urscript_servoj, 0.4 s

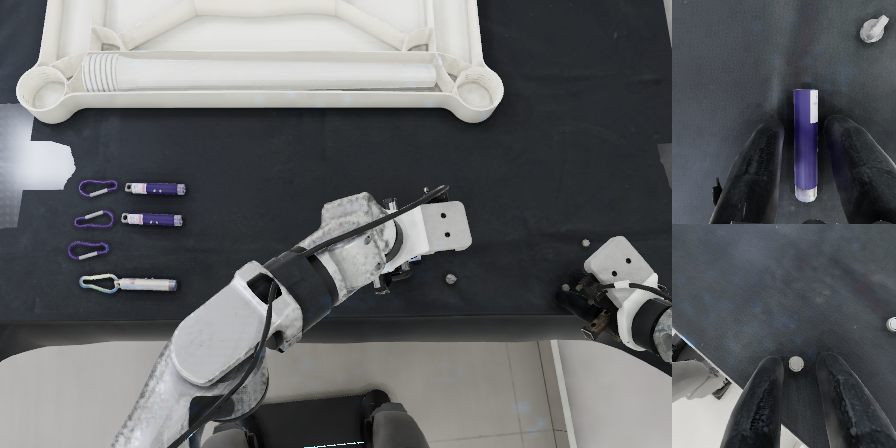R joints -17 -89 44 15 65 -3 31, 233 -314 12, 48 33 -81, 57 -82 1, 19. L joints -93 -3 -77 56 -36 43 -42, 292 -120 13, 0 -37 -93, -100 -6 2, 26. Camera 149 -8 719, 26 -5 -96, -11 -99 3
servoj([-0.2931, -1.5552, 0.7765, 0.2570, 1.1290, -0.0585, 0.5400]) # right
rq_move(194) # right
servoj([-1.6238, -0.0445, -1.3369, 0.9742, -0.6311, 0.7515, -0.7269]) # left
rq_move(171) # left

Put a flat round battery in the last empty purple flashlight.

servoj([-0.2931, -1.5592, 0.7766, 0.2523, 1.1317, -0.0496, 0.5478]) # right
rq_move(240) # right
servoj([-1.6216, -0.0387, -1.3361, 0.9602, -0.6323, 0.7573, -0.7161]) # left
rq_move(222) # left
